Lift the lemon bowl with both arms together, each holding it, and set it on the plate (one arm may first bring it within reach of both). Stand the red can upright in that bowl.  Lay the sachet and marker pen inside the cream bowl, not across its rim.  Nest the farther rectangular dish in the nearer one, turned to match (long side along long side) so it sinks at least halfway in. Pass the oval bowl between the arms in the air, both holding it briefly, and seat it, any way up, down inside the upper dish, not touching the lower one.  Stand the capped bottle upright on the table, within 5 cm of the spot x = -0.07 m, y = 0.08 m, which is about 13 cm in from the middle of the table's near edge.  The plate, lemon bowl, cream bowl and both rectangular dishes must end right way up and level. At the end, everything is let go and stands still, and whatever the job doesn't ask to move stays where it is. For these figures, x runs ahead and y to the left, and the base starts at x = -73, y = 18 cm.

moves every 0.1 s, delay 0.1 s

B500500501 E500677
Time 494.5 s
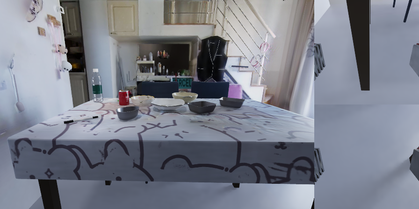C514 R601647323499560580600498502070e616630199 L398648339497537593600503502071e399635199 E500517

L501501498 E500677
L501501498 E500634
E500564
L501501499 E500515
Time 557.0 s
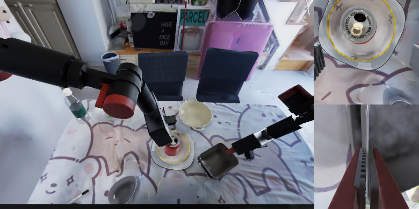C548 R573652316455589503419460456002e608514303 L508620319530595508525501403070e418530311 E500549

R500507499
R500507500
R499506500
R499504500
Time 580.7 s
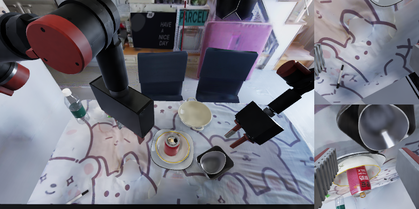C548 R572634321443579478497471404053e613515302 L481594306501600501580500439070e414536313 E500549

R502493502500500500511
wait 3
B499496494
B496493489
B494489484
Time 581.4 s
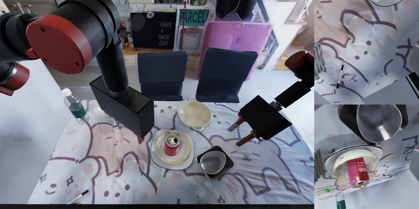C548 R574629322442579478497471404070e614511298 L481594306501600501579500439070e414536313 E500549

B492486482
B491485480
B491485480
B491485480
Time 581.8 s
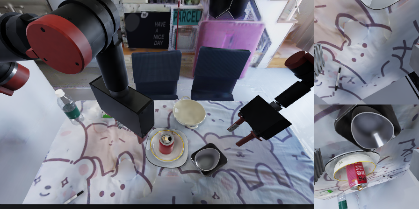C549 R573630322443579478498471404070e614512300 L481595306501600501580500440070e414537313 E500549

B491485480
B491485480
B491485480
B491485480
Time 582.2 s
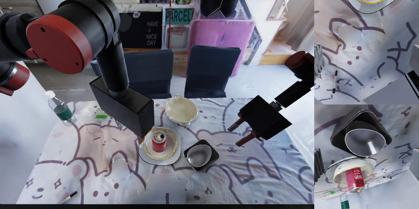C549 R576628321443579478498471404070e616510298 L484593304501600501580500440070e416535311 E500549

B491485479
B491485479
B491485480
B491485480
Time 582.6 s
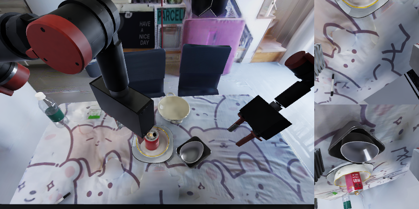C549 R574632320443579478497471404070e614514297 L482597304501600501580500440070e414539311 E500549

B491485480
B491485480
B491485480
B491485480
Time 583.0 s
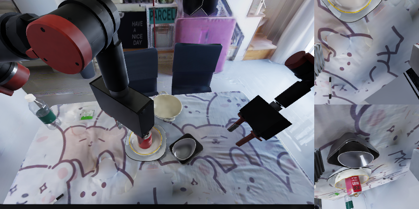C548 R576629320443579478498471404070e617511297 L484594304501600501580500440070e417536311 E500549

B491485480
B491485479
B491485479
B491485480
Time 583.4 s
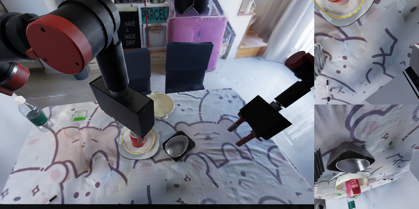C548 R575629320443579478497471404070e616511298 L483594304501600501580500440070e416536311 E500549

B491484480
B491484480
B491484480
B491485480
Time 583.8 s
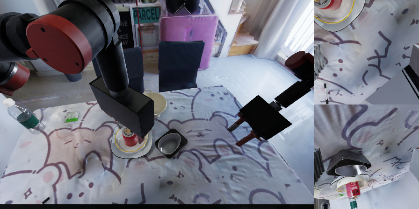C549 R574633317443579478497471404070e614515294 L482598301501600501580500439070e415540308 E500549

B491485480
B491485480
B491485480
B491485480
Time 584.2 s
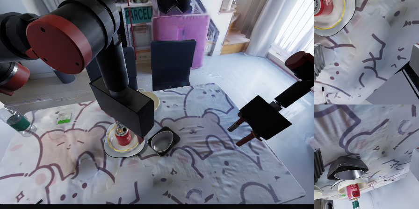C549 R573630320442579479496471404070e614511296 L481595304501600501579500439070e414536312 E500549

B491485480
B491485480
B491484479
B491484479
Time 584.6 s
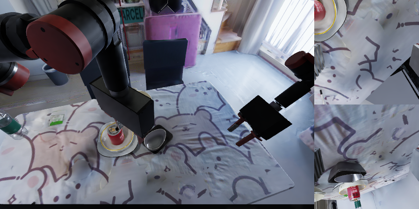C548 R573626319443579478497471404070e614508296 L481591303501600501580500439070e414533310 E500549

B491484480
B491485480
B491485480
B491485480
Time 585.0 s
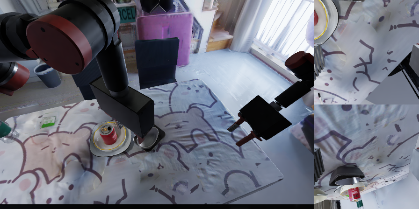C549 R576630320443579478497471404070e616512297 L484595304501600501580500439070e416537311 E500549

B491485480
B491485480
B494488485
B496492491
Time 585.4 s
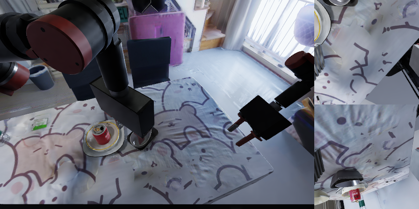C549 R575630321442579478497471404070e615512298 L483595305501600501579500439070e415537312 E500549

hold
hold
hold
hold
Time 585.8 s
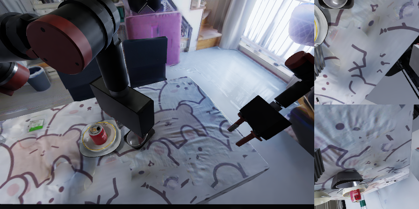C549 R574630321443579478497471404070e615512298 L482595305501600501580500440070e415537312 E503549

E672529
E672529
E629512
E559501
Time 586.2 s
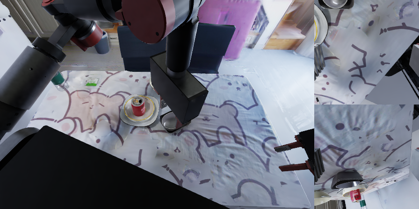C554 R599633287439579502460471413070e628515250 L508598308501600501550500413070e449540341 E524554

E514500
hold
hold
L504501506499495500500e498502503
L513506525496481499500e490508510
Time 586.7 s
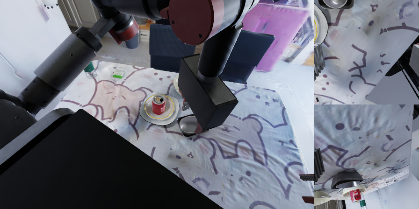C555 R610627263440579514444471422070e630509222 L524593301501600500534500406070e471535346 E534554

L522516554492463498500e479517520
L523529587491447498500e469526527
L511545618492434500500e461532529
L484563643494426503500e453537528
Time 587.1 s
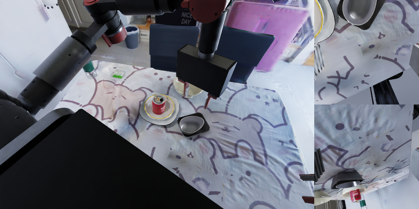C555 R610627263440579514444471422070e630509222 L532602330507599492583490445070e462543353 E534554

L447578657497423506500e447539525
L457549592499456505500e468523513
L433552587502457507500e467523509
L386573617506438511500e452530510
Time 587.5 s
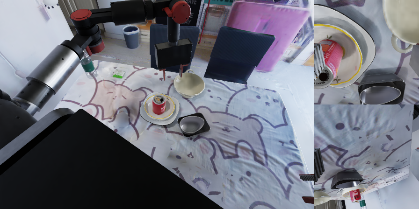C555 R610627263440579514444471422070e630509222 L516627382507600495595495532070e444556362 E534554

L412551575504461509500e466521506
L408540556505467509500e470517502
L374545565508456512500e463520501
L411530538505473509500e475513500
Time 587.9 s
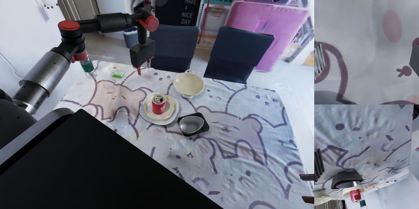C555 R610627263440579514444471422070e630509222 L472649416493600504553500585070e430564364 E534554

L436517520504483507500e483508499
L443513518504484506500e486507499
L467507509502492504500e492504499
L496501501
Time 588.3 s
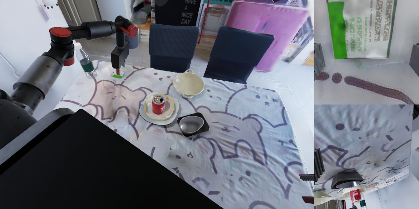C555 R610627263440579514444471422070e630509222 L443658426481598506527500596070e421569364 E534554

hold
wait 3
L500502500
L500504499
L501504499
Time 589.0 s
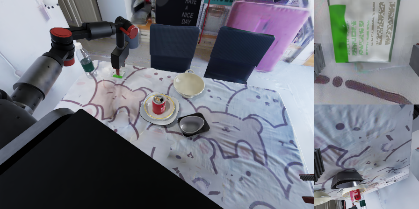C555 R610627263440579514444471422070e630509222 L443658426481598506527499596070e421569363 E534554

L501504499
L501504498
L500504499
L500504499500501499500
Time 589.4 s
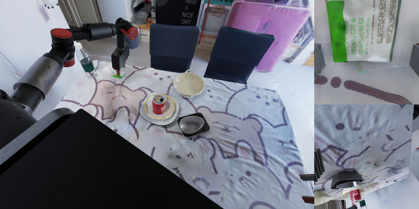C555 R610627263440579514444471422070e630509222 L444660426481598506527499596070e421570363 E534554

L500504499
L500504499
L501504499
L501504499
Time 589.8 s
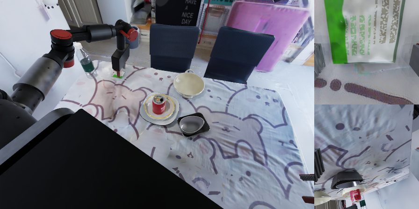C555 R610627263440579514444471422070e630509222 L444661425482598506528499596070e421571363 E534554

L500502499
hold
hold
hold
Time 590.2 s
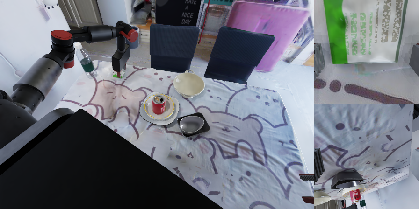C555 R610627263440579514444471422070e630509222 L444662425482598506528499596070e421571363 E534554

L499502500
L499503499
L498503498
L498502499
L499503500
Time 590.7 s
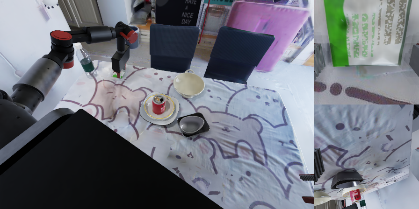C555 R610627263440579514444471422070e630509222 L443663425482598506528499596070e420571363 E534554

L500504500
L500502500
L500501500
L500502500
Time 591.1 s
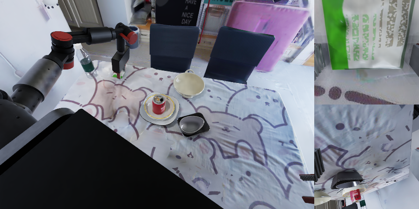C555 R610627263440579514444471422070e630509222 L443664425482598506528499596070e420572363 E534554

L500503500
L500502500
L500502499
L500502499
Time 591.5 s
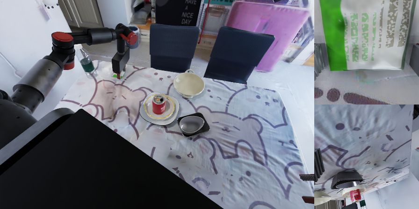C555 R610627263440579514444471422070e630509222 L443665425482598506528499596070e421572363 E534554

L500502500
hold
hold
hold
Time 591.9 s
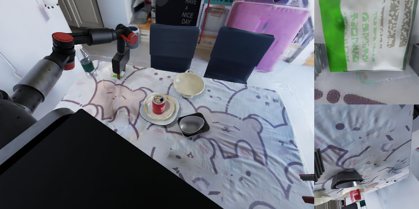C555 R610627263440579514444471422070e630509222 L443665425482598506529499596070e421573363 E534554

L500499500
L500498499
hold
hold
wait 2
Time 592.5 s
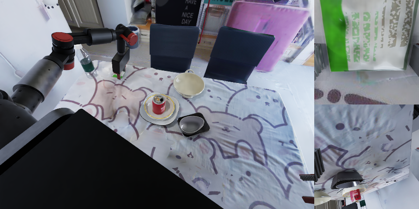C555 R610627263440579514444471422070e630509222 L443665425482598506528499596070e421573363 E534554

L500500500
L500501500
L500501500500500500495
L500500500500500500495
L500500500500500500493
L500500500500500500493
L500500500500500500493
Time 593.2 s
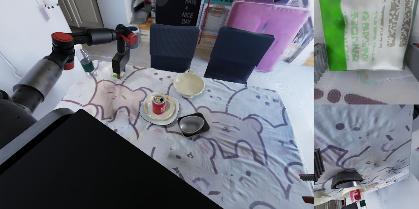C555 R610627263440579514444471422070e630509222 L443665425482598506528499596065e421573363 E534554

L500500500500500500495
L500500500500500500495
L500492500500500500506
L500484500
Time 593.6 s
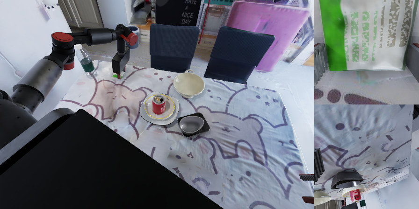C555 R610627263440579514444471422070e630509222 L443665424482598506529499596064e420572363 E534554

L500481501
L500481501
L509473497
L518464495
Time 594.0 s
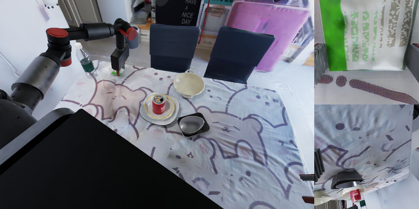C555 R610627263440579514444471422070e630509222 L444658424482598506528499596064e419568364 E534554

L523461494
L523461494
L523461494
L523461494
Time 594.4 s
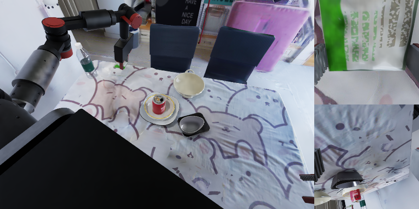C555 R610627263440579514444471422070e630509222 L453642422482598506528499596064e421561365 E534554

L523461493
L523461493
L513477497
L504493500
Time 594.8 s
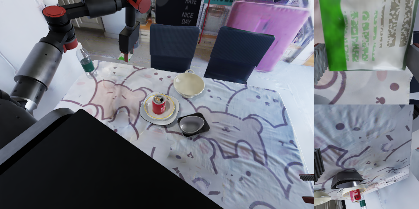C555 R610627263440579514444471422070e630509222 L463626419482598507529499596064e426554365 E534554

hold
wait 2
L509501500501505500500e505499500
L534506501504517501500e519498498
L565512499507533503500e538498496
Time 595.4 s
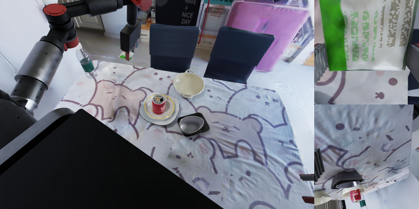C555 R610627263440579514444471422070e630509222 L466626419482598509535498594064e429553364 E534554

L592517491509546504500e552498491
L609521478510554505500e559497485
L614524463510558506500e562498479
L607525450509557507500e558499475
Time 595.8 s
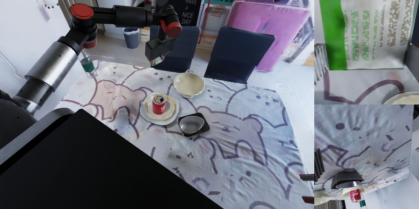C555 R610627263440579514444471422070e630509222 L506634413491594532588492548064e449552360 E534554

L592525444508551507500e551500474
L569520449506540506500e538500477
L540513466503525503500e522500485
L514505487501509501500e507500495
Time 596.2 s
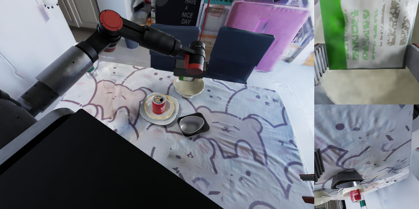C555 R610627263440579514444471422070e630509222 L541644392509590542598499481064e468552351 E534554

L502500499
hold
hold
hold
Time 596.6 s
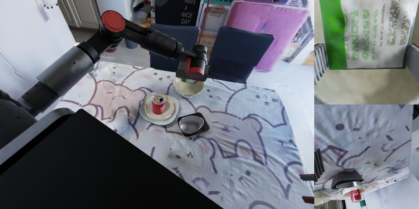C555 R610627263440579514444471422070e630509222 L542644391510590543597500477064e469552350 E534554

L500506500
L500512500
L500514499
L500514499
L500511500
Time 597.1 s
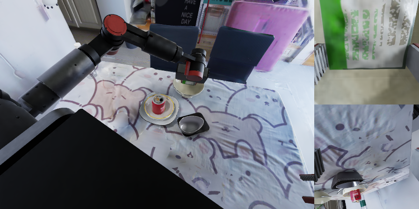C555 R610627263440579514444471422070e630509222 L542648391510590543597501477064e470555350 E534554

L500511500
L500513500
L499514499
L500514499
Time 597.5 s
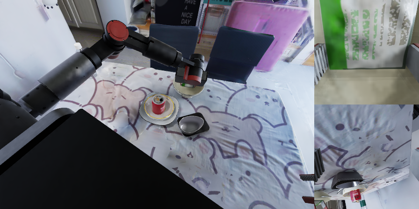C555 R610627263440579514444471422070e630509222 L542653391510590543597501477064e471558349 E534554

L500511500
L500508500
L500507500
L500506500
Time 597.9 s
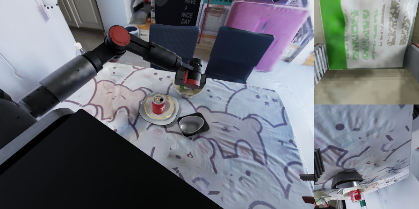C555 R610627263440579514444471422070e630509222 L542658391510590543597501477064e471561348 E534554

L500504500
L500501500500500500514
L500500500500500500507
hold
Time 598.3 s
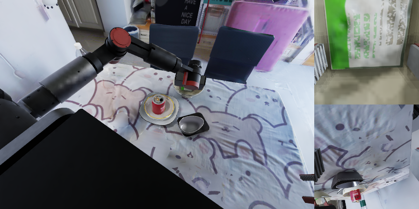C555 R610627263440579514444471422070e630509222 L542659391509590543597501477068e472562348 E534554

hold
hold
hold
L499492496
L499484492
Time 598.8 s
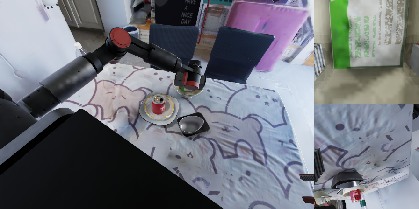C555 R610627263440579514444471422070e630509222 L542659390510590543597500477070e471561348 E534554

L499480492
L498479493
L484473489
L471466486
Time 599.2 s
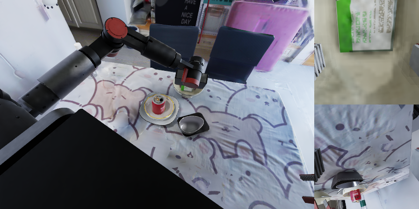C555 R610627263440579514444471422070e630509222 L540651386510590542597500477070e468554351 E534554

L466462487
L466463487
L466463487
L466463486
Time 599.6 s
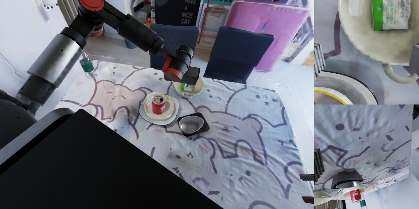C555 R610627263440579514444471422070e630509222 L526637379510590542597500477070e455541357 E534554

L467463486
L467463486
L466464486
L466464486
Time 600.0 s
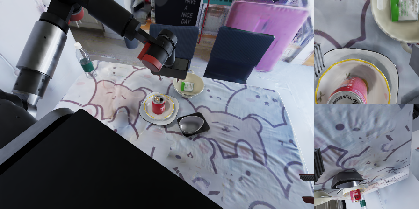C555 R610627263440579514444471422070e630509222 L512621372510590542597500477070e442531359 E534554

L481478492
L495493499
hold
hold
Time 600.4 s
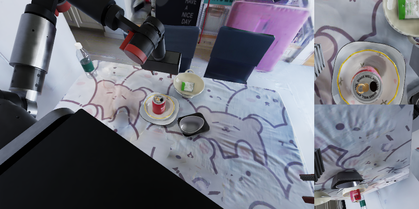C555 R610627263440579514444471422070e630509222 L505614370510590543597500477070e434526359 E534554

hold
L501500500e499501500
L503500501500502499500e498502501
L507501502500504497500e495504502
L511500504501506496500e493507504
L514500505501507495500e492509504
L517499506501508494500e489511505
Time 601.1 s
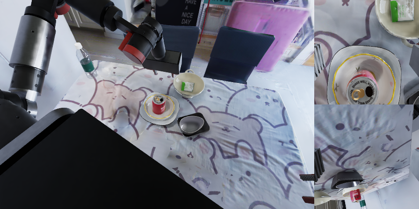C555 R610627263440579514444471422070e630509222 L509614371517589543596496471070e432528360 E534554

L518498507502510493500e487514506
L520497507503512492500e484515506
L521496508504513491500e482517506
L521493509505514490500e480518505
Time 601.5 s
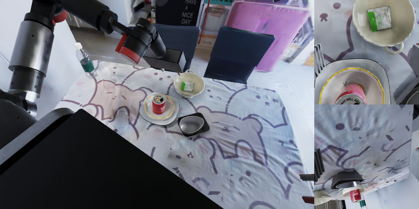C555 R610627263440579514444471422070e630509222 L517612374533584543589488455070e426534362 E534554

L520491509507514490500e479520504
L519488509508515490500e478521503
L517486509510516490500e475522502
L514484509512516490500e473523501
